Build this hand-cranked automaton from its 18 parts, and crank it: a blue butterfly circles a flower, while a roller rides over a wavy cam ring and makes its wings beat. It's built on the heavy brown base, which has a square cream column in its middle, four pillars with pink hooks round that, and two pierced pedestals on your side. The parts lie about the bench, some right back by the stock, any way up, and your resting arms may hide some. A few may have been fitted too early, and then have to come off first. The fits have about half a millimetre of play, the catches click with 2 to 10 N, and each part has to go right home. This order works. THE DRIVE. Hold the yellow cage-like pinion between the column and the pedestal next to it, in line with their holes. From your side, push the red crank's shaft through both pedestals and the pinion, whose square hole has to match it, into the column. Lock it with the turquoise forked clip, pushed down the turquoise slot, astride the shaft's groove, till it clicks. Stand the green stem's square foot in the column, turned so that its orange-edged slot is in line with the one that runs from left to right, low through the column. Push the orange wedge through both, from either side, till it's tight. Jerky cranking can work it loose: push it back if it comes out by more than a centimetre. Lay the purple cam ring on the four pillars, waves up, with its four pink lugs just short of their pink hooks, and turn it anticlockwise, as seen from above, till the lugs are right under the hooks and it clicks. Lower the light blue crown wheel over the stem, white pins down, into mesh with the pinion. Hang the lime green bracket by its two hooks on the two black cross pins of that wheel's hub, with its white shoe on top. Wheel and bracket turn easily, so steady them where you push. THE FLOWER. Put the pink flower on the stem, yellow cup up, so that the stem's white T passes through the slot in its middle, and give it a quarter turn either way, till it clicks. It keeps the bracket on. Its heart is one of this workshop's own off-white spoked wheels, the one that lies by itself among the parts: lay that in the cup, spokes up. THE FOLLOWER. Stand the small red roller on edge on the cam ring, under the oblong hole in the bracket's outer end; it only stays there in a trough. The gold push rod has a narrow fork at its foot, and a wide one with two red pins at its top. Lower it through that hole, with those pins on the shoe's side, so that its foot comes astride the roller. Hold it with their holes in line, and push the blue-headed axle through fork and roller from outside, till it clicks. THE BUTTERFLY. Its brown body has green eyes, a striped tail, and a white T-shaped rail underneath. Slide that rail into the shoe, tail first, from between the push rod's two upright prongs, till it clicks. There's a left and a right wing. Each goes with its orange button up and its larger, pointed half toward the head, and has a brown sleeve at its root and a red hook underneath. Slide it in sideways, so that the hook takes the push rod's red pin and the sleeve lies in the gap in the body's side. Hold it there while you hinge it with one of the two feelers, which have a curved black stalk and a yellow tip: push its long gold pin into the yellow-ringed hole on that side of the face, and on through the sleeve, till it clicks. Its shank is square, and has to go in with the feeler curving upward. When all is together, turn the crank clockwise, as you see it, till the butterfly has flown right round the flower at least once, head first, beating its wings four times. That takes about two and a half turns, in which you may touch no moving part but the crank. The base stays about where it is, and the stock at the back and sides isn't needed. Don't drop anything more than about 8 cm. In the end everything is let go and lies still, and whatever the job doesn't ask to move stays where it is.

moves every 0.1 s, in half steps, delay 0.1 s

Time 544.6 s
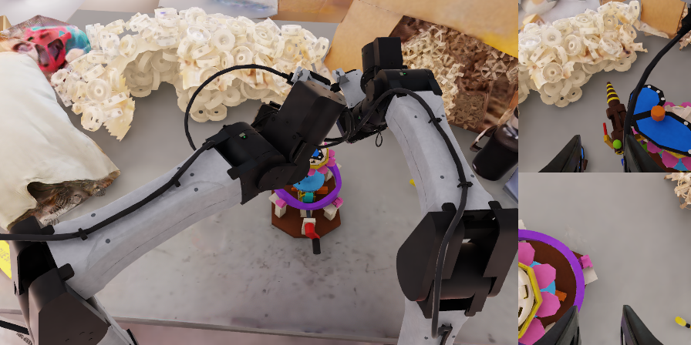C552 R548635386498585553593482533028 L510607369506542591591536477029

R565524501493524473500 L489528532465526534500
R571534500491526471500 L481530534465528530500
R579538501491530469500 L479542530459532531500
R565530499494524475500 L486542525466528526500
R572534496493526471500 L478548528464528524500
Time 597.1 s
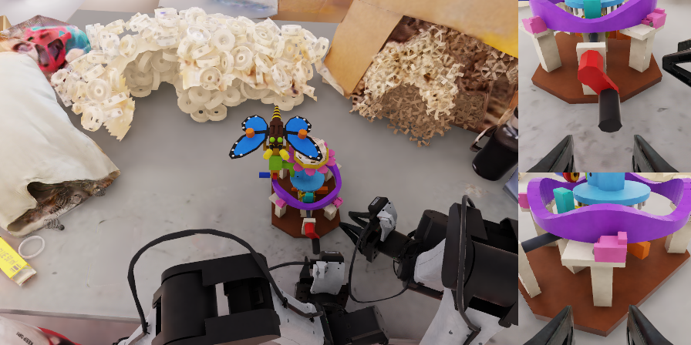C552 R547677354427522565567500575035 L530679333503526596600500497039

hold
R495504505 L505500505
R491506510 L508500513500502500500
R486508514 L511500516
R487504518 L509502519
R489502520 L507504519
R491500520 L509504515
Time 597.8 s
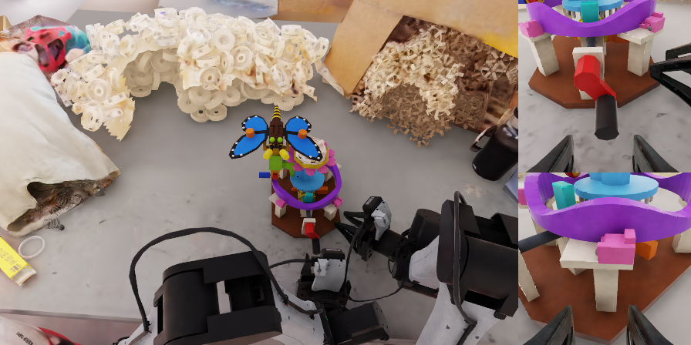C552 R544679356426522564566501575035 L531678335503525597600501497039

R491500518 L509506515
R490500516 L506506513
R490500516 L506506513
R490500516 L506506513
R490502516 L504508513
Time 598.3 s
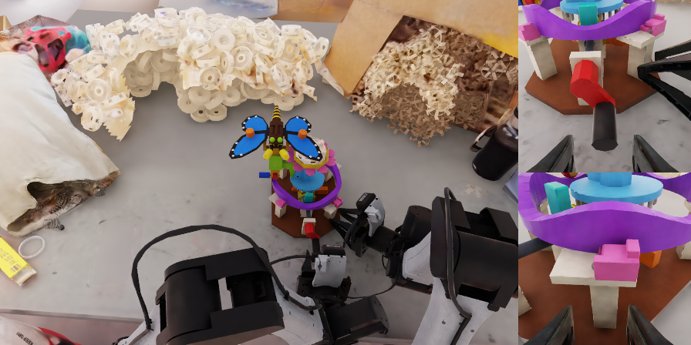C552 R541680359427523564566500575035 L531678337503525597600501497039

R490502516 L504510513
R491500518 L504508513
R491500518 L504508513
R494498513 L504508512
R499500508 L504508512
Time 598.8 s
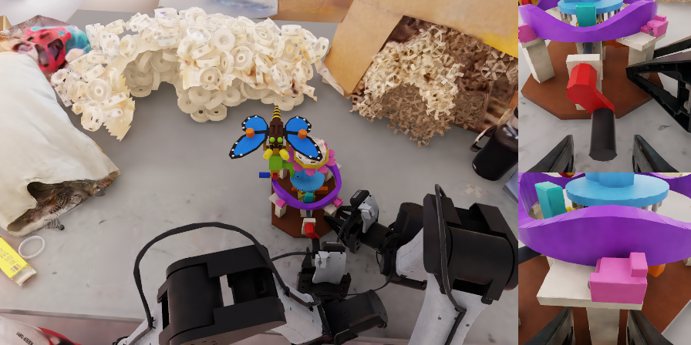C552 R539680361427523564566500575035 L531679338503525597600500497039

R503498506 L502510512
R503498504 L502510514
R503498504 L502510514
R503498504 L502510510
L503508506
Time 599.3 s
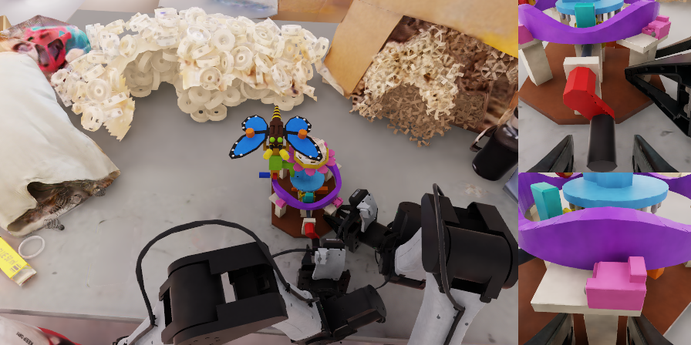C552 R539680362427523565566500575035 L532679340503525597600500497039

L503506504
L501506504
L501506504
L498506502
L498506500
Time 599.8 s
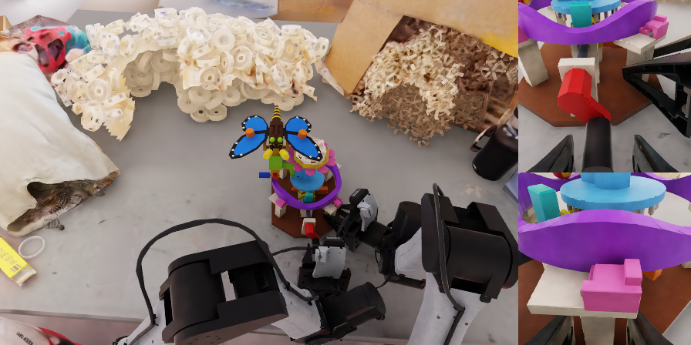C552 R539680362427522565566500575035 L532680341504526596600500496039

L496504499
hold
hold
hold
R500500500500500500494 L500498500502500498494
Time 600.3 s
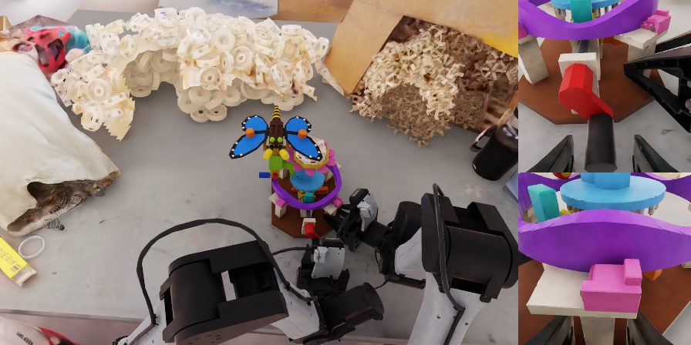C552 R539680362427522565566500575035 L532681341504526596600501496039

R500500500500500500494 L500498500502500498494
R500500500500500500488 L500498500502500500488
R500500500500500500488 L500498500500500500488
R500500500500500500488 L500498500500500500488
R500500500500500500489 L500498500500500500488
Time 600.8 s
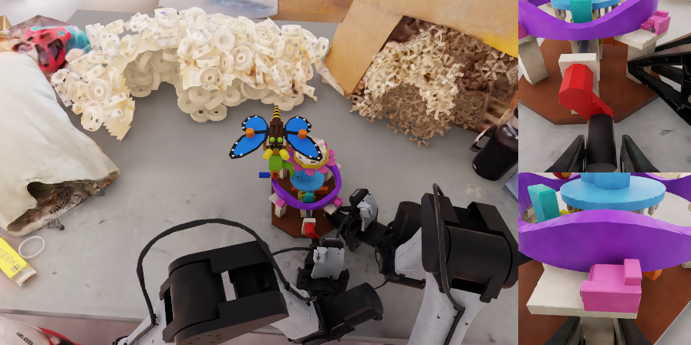C552 R539680362427522565567500575017 L532680341505526596600500495021

R500500498500500500490 L500498500500500500488
R500500498500500500494 L500500500500500500490
R500500498500500500494 L500498500500500500491
R498500498500500500494 L500498500500500500494
R500500498500500500504 L500500500500500500504
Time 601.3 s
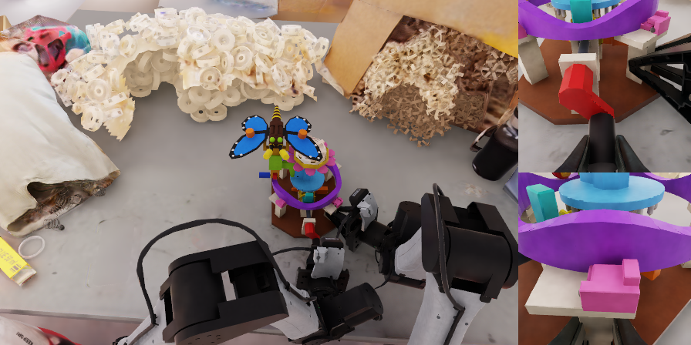C552 R539680362427522565567500575017 L532680341505526596600500495017

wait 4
R499506496496500501500 L500508498498502502500
R499514494494502501500 L499516496494504503500
R498520490490502502500 L493526493491506508500
R498526488488502502500 L488536492489506510500
R498534486486502502500 L474544492487506516500
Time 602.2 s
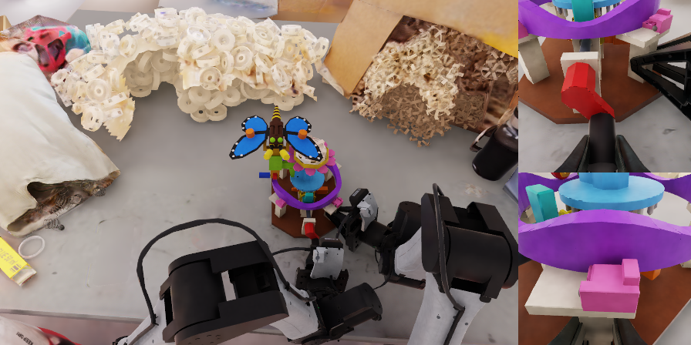C552 R539680362428522565567500574017 L531681341504526596600501496017

R497540482482502503500 L464552492485506521500
R497540482482502503500 L452546494486504525500
R497540482482502501500 L440542496488500526500
R497540482482502501500 L435532499490498526500
R497540482482502501500 L431526499492494526500
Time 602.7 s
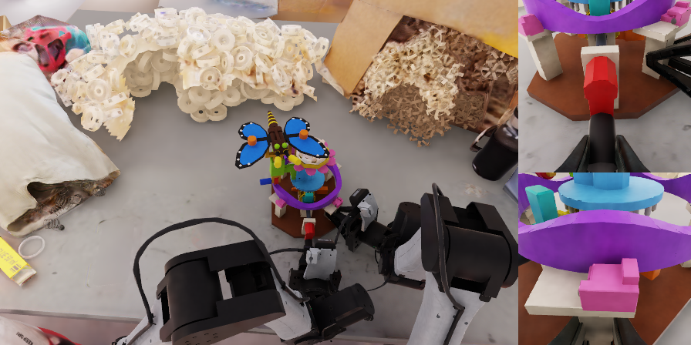C552 R539680362428522565567501574017 L527682341503526596600503496017

R497540482482502501500 L429514502494492525500
R497540482482502501500 L428504506498490525500
R497538482482502501500 L428492508502488522500
R497538482482500501500 L431480510505484517500
R497538482482500503500 L437468511508482513500
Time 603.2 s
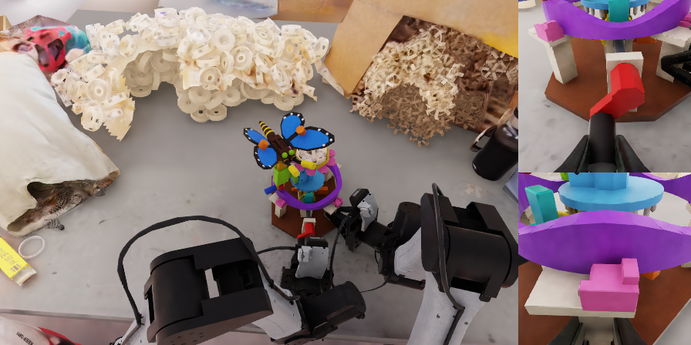C552 R539680362428522565567501574017 L523679341503527596600503497017

R497538482482500503500 L443460514512480508500
R497538482482502501500 L452448514514480502500
R497538482482502501500 L460438515519480495500
R497538482482502501500 L472430515520480488500
R497538482482500501500 L480422515521480482500
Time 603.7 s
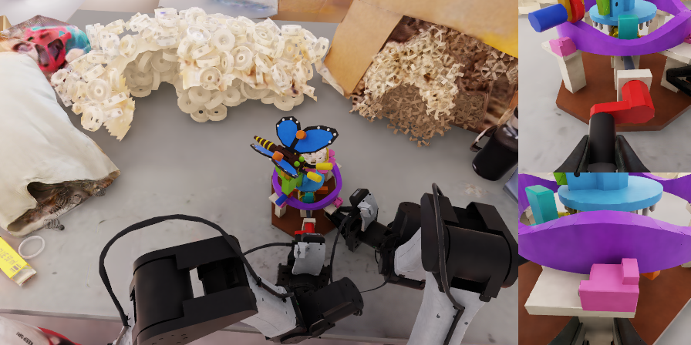C552 R539680362428522565567501574017 L521675341502526596600502497017

R497538482482500503500 L494418515521482478500
R497538482482500503500 L506414513522482472500
R497538482482502501500 L520414513521486470500
R497538482482502501500 L532414511518488464500
R497538482482502501500 L544418509516492463500
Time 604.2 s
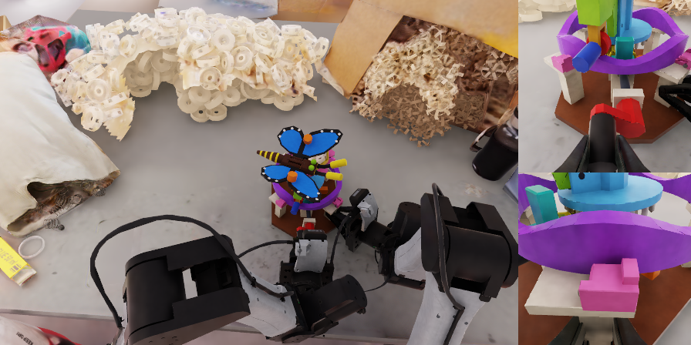C552 R539680362428522565567501574017 L523671341502523597600498498017

R497538482482500501500 L556424507513496459500
R497538482482500503500 L554440505510500464500
R497538482482500503500 L559448502509502466500
R497538482482502501500 L567456499507504468500
R497538482482502501500 L572466496505508469500
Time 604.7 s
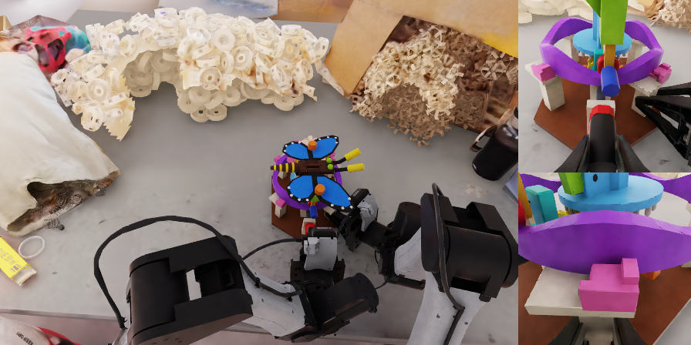C552 R539680362428522565567501574017 L529668341505522597600492496017

R497538482482502501500 L570478496501510471500
R497538482482500501500 L570488494498512474500
R497538482482500503500 L566500495494514479500
R497538482482500503500 L564512493493514483500
R497538482482502501500 L557526490490516489500
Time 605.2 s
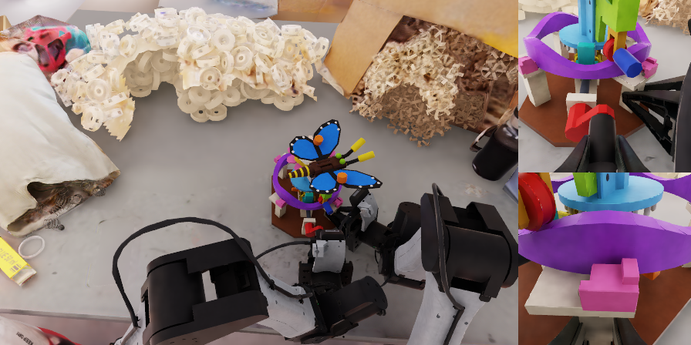C552 R539680362428522565567501574017 L533671341506522597600492496017

R497538482482502501500 L551538489487518494500
R497538482482502501500 L539550489486518500500
R497538482482500501500 L527556489485516505500
R497538482482500503500 L512558490483514509500
R497538482482500503500 L502562489482514513500
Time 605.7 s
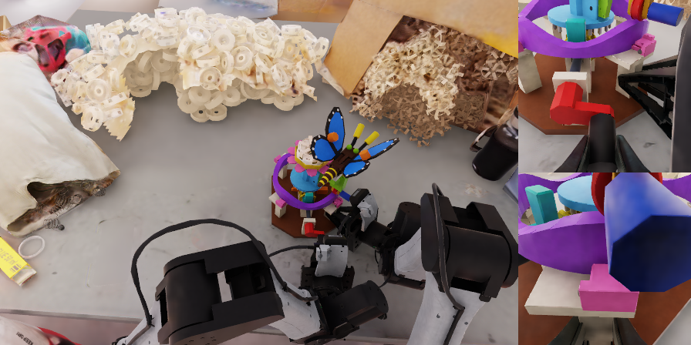C552 R539680362428522565567501574017 L534678341506524597600495495017

R497538482482502501500 L490560489483512517500
R497538482482502501500 L480562489483510521500
R497538482482502501500 L470560489484508523500
R497538482482500501500 L462556492486506525500
R497538482482500503500 L456546493488504524500
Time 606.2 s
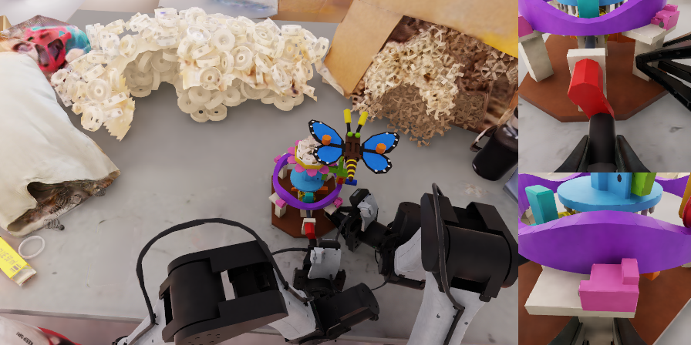C552 R539680362428522565567501574017 L529682341503526596600502496017

R497538482482500503500 L446542495488500524500
R497538482482502501500 L441534498488498524500
R497538482482502501500 L435528499490496526500
R497538482482502501500 L433518501492494524500
R497538482482500501500 L430510504496492523500
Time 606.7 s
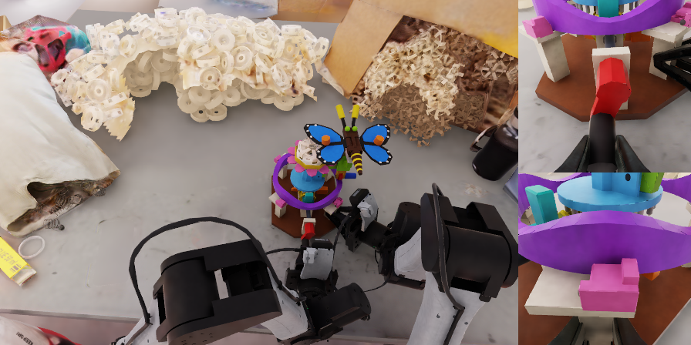C552 R539680362428522565567501574017 L525681341502526596600504497017

R497538482482500503500 L432498505499488520500
R497538482482500503500 L433486509503486518500
R497538482482502501500 L437474511507484515500
R497538482482502501500 L441462512512482510500
R497538482482502501500 L449450513515480504500
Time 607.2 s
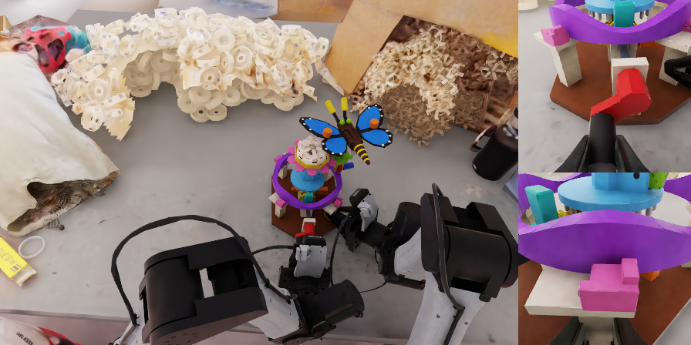C552 R539680362428522565567501574017 L522678341502527596600503497017

R497538482482500501500 L456440515518480497500
R497538482482500503500 L468430515519480491500
R497538482482500503500 L478422516520480487500
R497538482482502501500 L490416516521480480500
R497538482482502501500 L502410514522482474500
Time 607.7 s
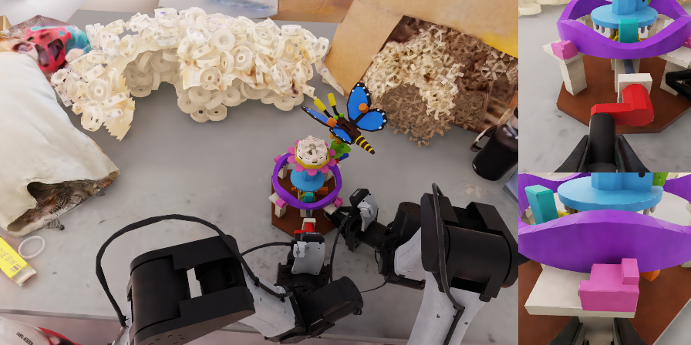C552 R539680362428522565567501574017 L521675341502526596600501497017

R497538482482502501500 L518408513521484468500
R497538482482500501500 L530408511520488464500
R497538482482500503500 L544412509518492461500
R497538482482500501500 L556414507515496457500
R497538482482502501500 L566426505513500455500
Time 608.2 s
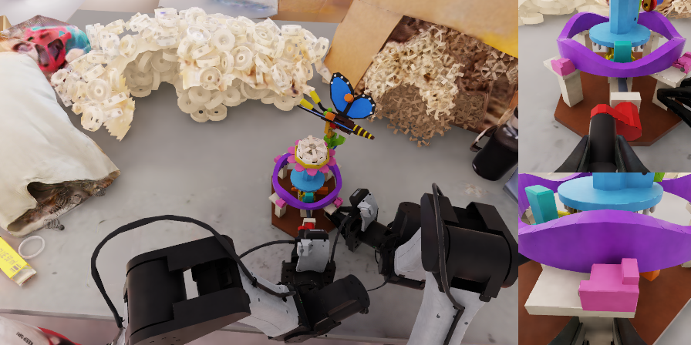C552 R539680362428522565567501574017 L525669341503522597600496498017

R497538482482502501500 L565442503508504460500
R498532486486500500500 L555460501507502470500
R498526486488500502500 L549472500504504477500
R496524488488500502500 L543474501505502479500
R498520490490500500500 L533482501503502483500
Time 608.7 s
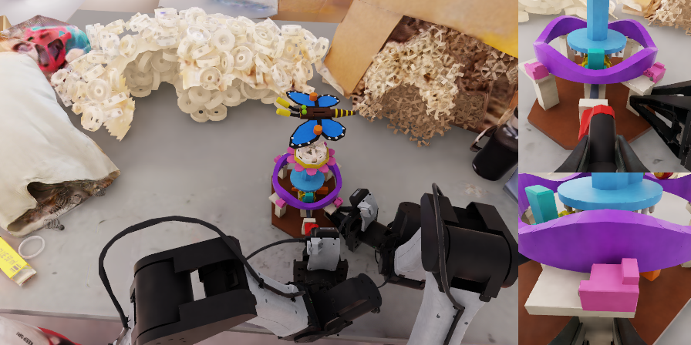C552 R539680362428522565567501574017 L530669341506522597600491496017

R499516492492500499500 L527486502502502488500
R499512494494500499500 L522490500500502490500
R499510494496500499500 L518496501499502492500
R499506496 L516500501499502496500
R500502498498498498500 L514506500498502498500
R498500498500498498500 L512510500498502500500
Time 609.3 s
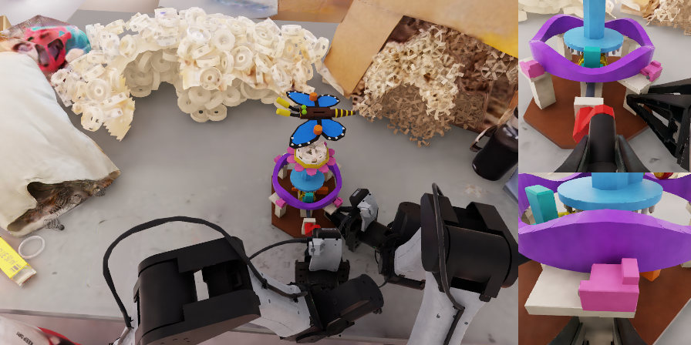C552 R539680362428522565567501574017 L531669341506522597600491496017

L510510500
L510508500
L508508501
L508508501
L508508501
L508508501
L508508501
L506506501
